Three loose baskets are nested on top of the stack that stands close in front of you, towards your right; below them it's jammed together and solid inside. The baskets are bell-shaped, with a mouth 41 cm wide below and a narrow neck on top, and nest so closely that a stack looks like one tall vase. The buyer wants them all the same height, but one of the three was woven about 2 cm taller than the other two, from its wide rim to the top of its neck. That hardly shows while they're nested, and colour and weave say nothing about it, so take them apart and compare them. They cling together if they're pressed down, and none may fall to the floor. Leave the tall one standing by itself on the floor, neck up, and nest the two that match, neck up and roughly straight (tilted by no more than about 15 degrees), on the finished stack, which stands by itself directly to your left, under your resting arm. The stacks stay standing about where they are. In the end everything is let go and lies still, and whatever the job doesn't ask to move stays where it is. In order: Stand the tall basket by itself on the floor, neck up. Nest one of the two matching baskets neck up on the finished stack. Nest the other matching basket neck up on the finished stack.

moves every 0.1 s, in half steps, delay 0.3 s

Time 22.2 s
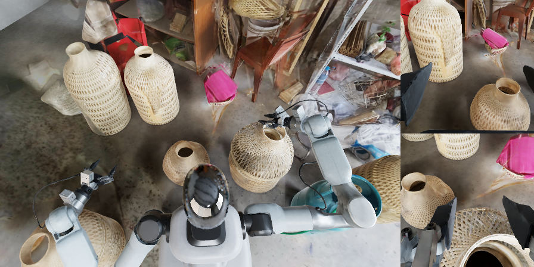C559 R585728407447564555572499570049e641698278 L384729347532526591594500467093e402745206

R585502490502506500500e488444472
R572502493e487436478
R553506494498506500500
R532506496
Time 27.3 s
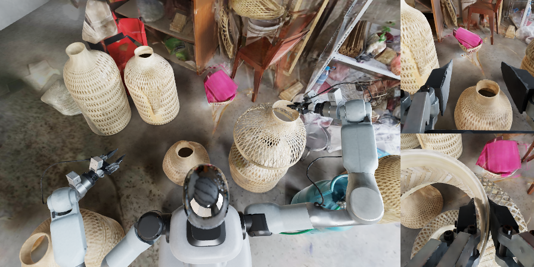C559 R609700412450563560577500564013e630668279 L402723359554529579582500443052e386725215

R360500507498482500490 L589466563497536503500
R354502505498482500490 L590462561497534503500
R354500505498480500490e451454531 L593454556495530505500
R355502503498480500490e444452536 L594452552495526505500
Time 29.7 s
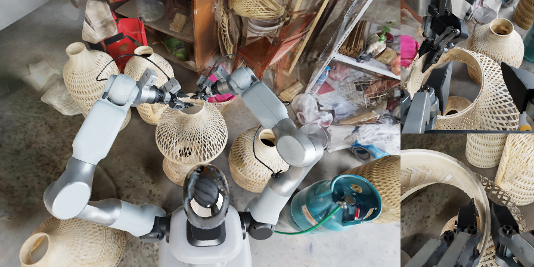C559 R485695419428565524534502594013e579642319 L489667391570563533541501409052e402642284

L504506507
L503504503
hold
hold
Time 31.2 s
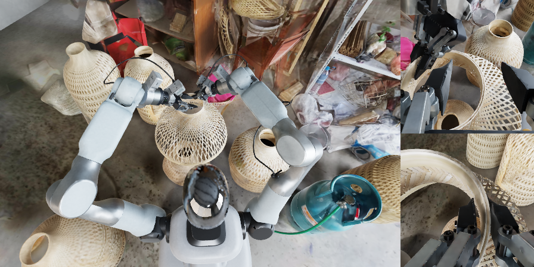C559 R484695418427564524533502594013e579642319 L494673393571562532541500409052e407639284

L512564495e528484495
L501560496
L498544500
L500538498
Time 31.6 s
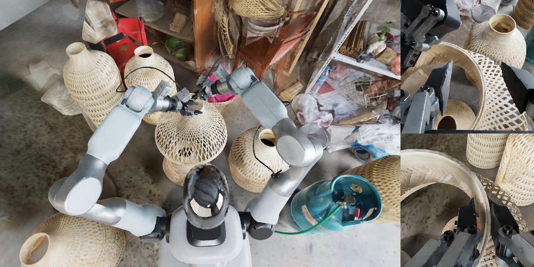C559 R484695418427564524533502594013e579642319 L499686393571563532541500409052e409638285

L499526498e511494499
L499516498e516492496
L498506500500500502460
L498502500500500502460
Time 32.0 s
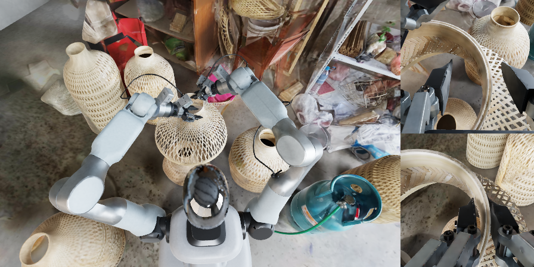C559 R484695418427564524533502594013e579642319 L499694393571563532541500409052e410638285

L498500500500500502460
L498498501500500500476
R506504501 L497496505502498500483
R506504501 L497496505502498500483
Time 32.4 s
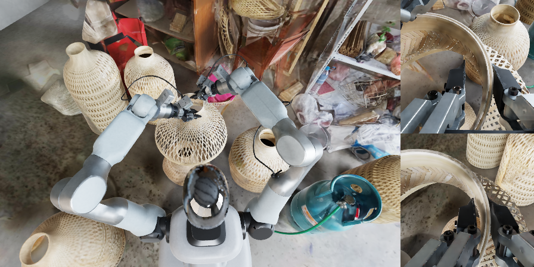C559 R484694418427564524533502594013e579642319 L499696392570564531541499409021e412637285

R506504501 L497496505502498500483
R506504501 L497496505
R504504501 L497496505
R504504501 L497496505
R504504501 L497496505
R504504501 L497496505
R504504501 L497496505
R504504501 L497496503
R504504501 L497496503
R504504501500500500539 L497498505
R504504501500500500539 L497498505
R504504501500500500532
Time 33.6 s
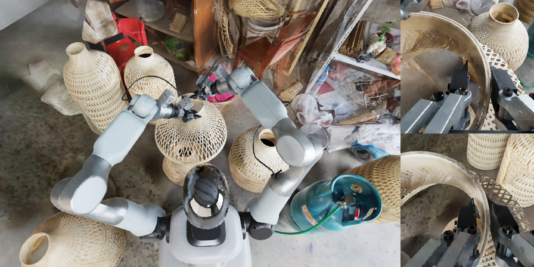C559 R484694418427564524533502594013e579642319 L499696392570564531541499409018e412636285

R498502500500500500514 L503500495
L503500495
L503500495
L503502497
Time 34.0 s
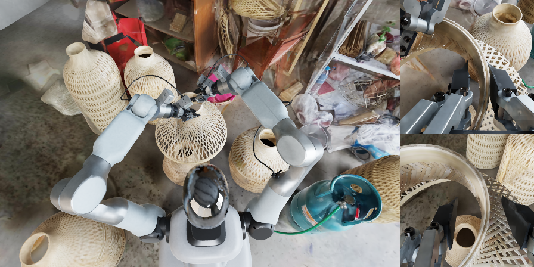C559 R485695418427564524533502594048e580642319 L498696393570564532542500409017e412636285

hold
R500486498
R505476497
R514444495502500500500
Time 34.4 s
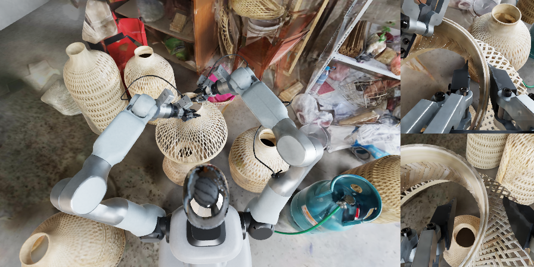C559 R485695418427564524533502594050e580642319 L498695393570564532542500409017e412636284

R522420495504500501500
R561416494506506501500
R597428493506510501500 Le516492496
R630468491504516501500 L491498502500498500490e515492491
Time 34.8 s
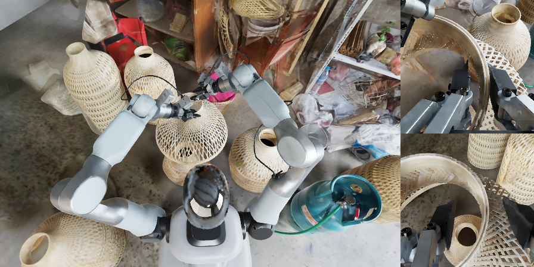C559 R486689417427564523533503594050e581641316 L499696393570564532541500409017e413636284

R639504487502520500500 L478496505500494500490
R644528484498520500500 L456488510500486500490
R641532481498518500500 L437484515500482500490
R638542483498518500500e559516436 L411478519502474499490
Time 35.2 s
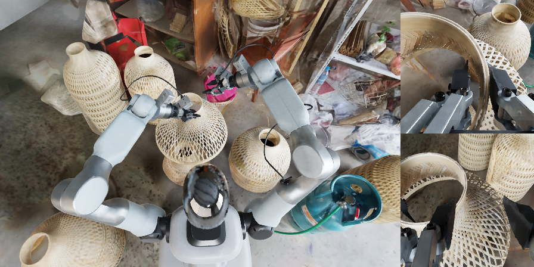C559 R506678416429563532540499591050e589640307 L498695393570564532542500409017e414636283

R634550482500518502500e557520438 L392476521500468498490
R630562481500516500500 L385472517500466500490
R627570480500514500500 L382472518502466500490e509496445
R620576480498514501500 L381468516502464499490e518494445
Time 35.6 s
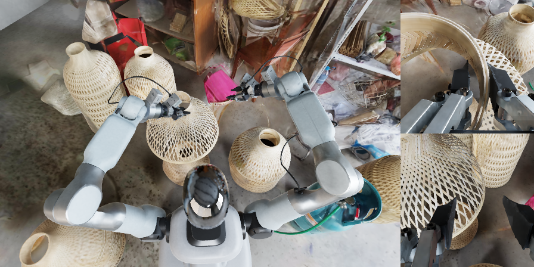C559 R535685413434563541552500585050e604644294 L483692396564564542555500417017e411636276

R616582481498514501500 L377470515502464500490
R612588480500514500500 L380468512502464500490
R608590479500514502500 L382466512502466500490e533490465
R606592479500512502500 L395470507502470500490e544484474
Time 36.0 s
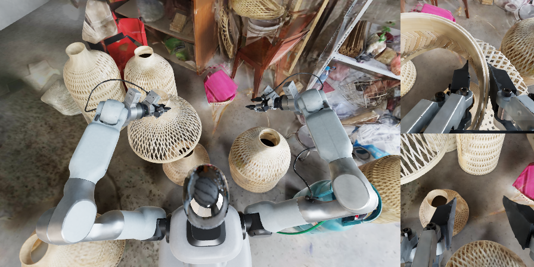C559 R561700410439563547561500579050e616652284 L459688399552564557574500433017e411636265

R608594481500512502500 L404474505502472500490
R606592481500512502500 L425478502502478499490
R605590483500512502500 L440480502502482499490e543484494
R594576486500512500500e530550479 L461484501502488500490e553480501
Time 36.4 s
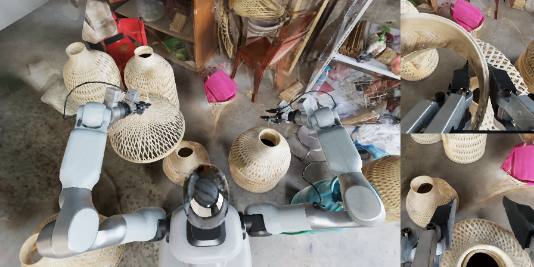C559 R583718406443563553568499574050e625662276 L437683400537564567587500451017e416635259

R586568486500512500500e525544481 L470490503501492502490
R564550491500508502500 L485494502
R555542493500506500500 L493494502e527490507
R538526495 L498494501e531488508
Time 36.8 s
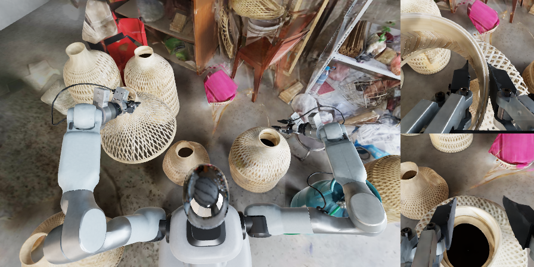C559 R603736403447563557573500568050e632671272 L426680400530564571592500461017e422633257

R524518496500504500500 L494496501
R511506499 L494496501
R504500499 L498496501
L498496501
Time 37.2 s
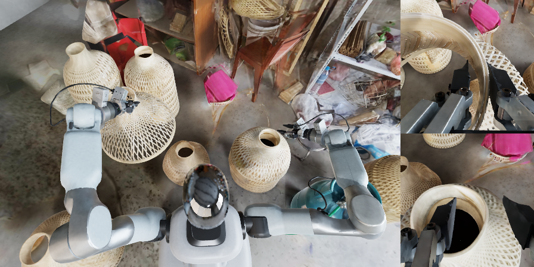C559 R612744401449563559576500565050e634675270 L426680400530564571592500461017e426632258

L498496500
hold
hold
hold
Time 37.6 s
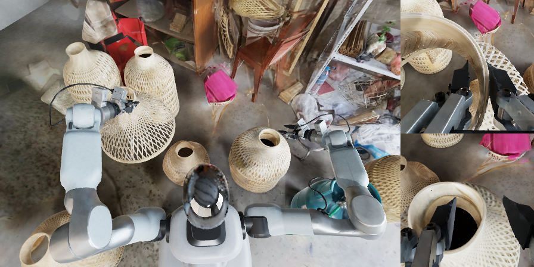C559 R613744401450563559576500565050e634675270 L425680401529563571592500462017e426632258

hold
R499504504 L489500495
R496510507 L478500490500496500490
R492522515 L448500477500490500490
R491532518 L429502464498486500490
R487546526 L401506451498482500490e502508466
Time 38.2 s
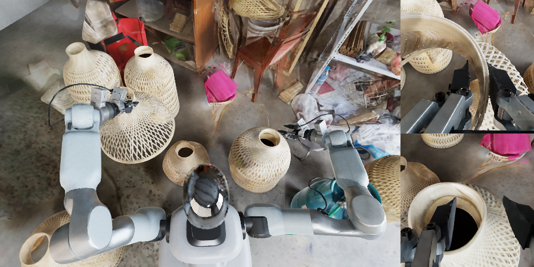C559 R613744402450563559576500565050e634676271 L424679400529563572592500462017e426632257

R484554531496500499500 L384508443500480500490e503508464
R486562525 L371506437500476500490
R491564520 L372506434499476498490
R498562510 L376504428499476498490
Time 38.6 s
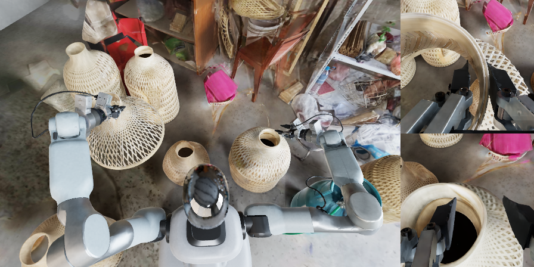C559 R610751406450563559576500565050e636680274 L407679392521563574596501472016e425633251

R499554504 L377502424500476500490e509508471
R501542502 L383500416500476500490e519504472
R502534500 L385502408500474500490
R504522501 L391500399500476500490
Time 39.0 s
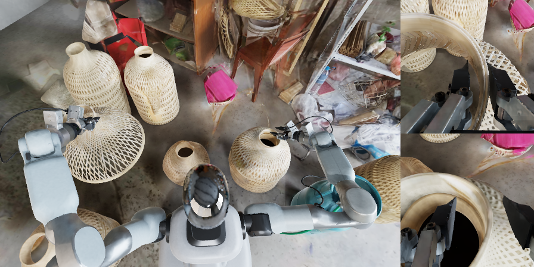C559 R608763409450564558576501565050e639687279 L381680378509564577599500489016e425636244

R504514501 L398502395500476500490
R503506503 L404500390500476500490e525506473
R503504503 L408500387500476500490e528502480
R504502501500500498460 L414500382500474500490
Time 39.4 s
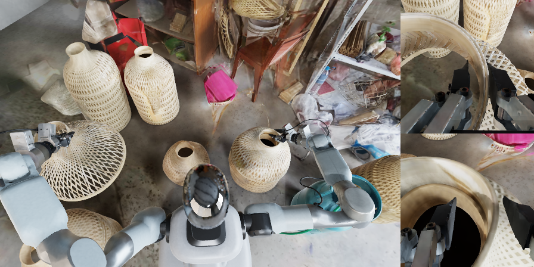C559 R608769409450564558576501565050e640691280 L358681358496564577600500506016e427638237

R504502501500500498460 L421500378500474500490
R504502501500500498460 L431500372500476500490
R504502501500500498478 L435500369500476500490
R499502498500500500485 L445498365500476498490e533504483
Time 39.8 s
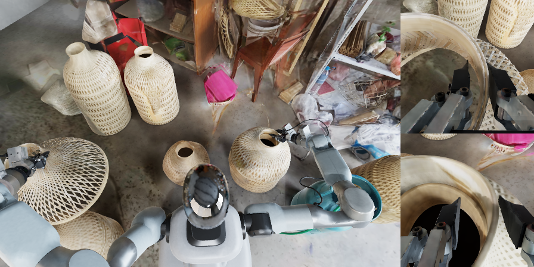C559 R608770409450564558576501565031e640691280 L340681335482564575597500523016e432640231

R497502497500500502487 L451498362500476500490e535500490
R497502497500500502487 L455504357500474502490
R497502497500500500487 L463508359500476500490
L467534368500478498490
